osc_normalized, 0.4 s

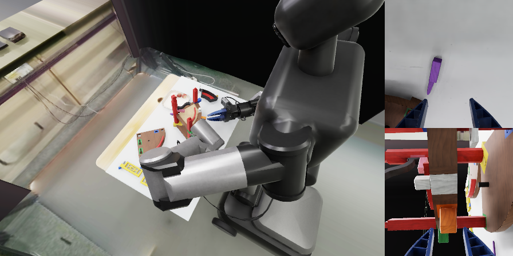R 281 -97 97, 76 65 0, 0 0 -100, 30. L 245 109 80, 17 -13 -98, -1 99 -13, 43. Camera 104 436 910, 24 -45 -86, -88 -47 0

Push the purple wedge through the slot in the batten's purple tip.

[0.000, 0.000, 0.000, 0.000, 0.000, 0.000, 0.42, -0.040, -0.076, -0.079, 0.089, -0.110, -0.199, 0.15]
